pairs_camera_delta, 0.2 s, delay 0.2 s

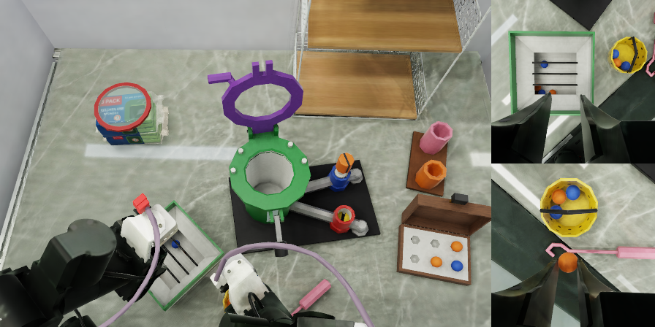R 27 270 707, -30 1 95, 76 -61 25, 21. L -148 156 668, 53 -15 84, 70 64 -33, 31. Camera 869, -3 -43 -90

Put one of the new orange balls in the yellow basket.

R: position x=-16 y=-1 z=+18 rotation rx=-0.4 ry=-2.3 rz=+0.5 grip=-2 | L: position x=+0 y=+0 z=+0 grip=-1
